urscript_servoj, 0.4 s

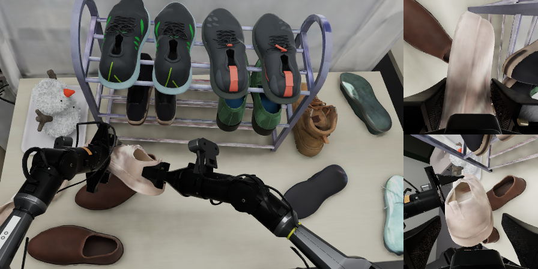R joints 39 78 -62 38 30 20, 256 18 293, 38 74 -56, 8 -63 -77, 99. L joints -18 85 -66 -16 47 -80, 333 145 232, 41 -34 -85, 84 -22 50, 65. Camera -3 6 1046, 43 -10 -90, -5 -99 9
servoj([0.6790, 1.3617, -1.0789, 0.6682, 0.5309, 0.3468]) # right
rq_move(2) # right
servoj([-0.3094, 1.4870, -1.1455, -0.2872, 0.8191, -1.4009]) # left
rq_move(90) # left

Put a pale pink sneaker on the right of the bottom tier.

servoj([0.7029, 1.4282, -1.0950, 0.7086, 0.4790, 0.3030]) # right
rq_move(0) # right
rq_move(195) # left
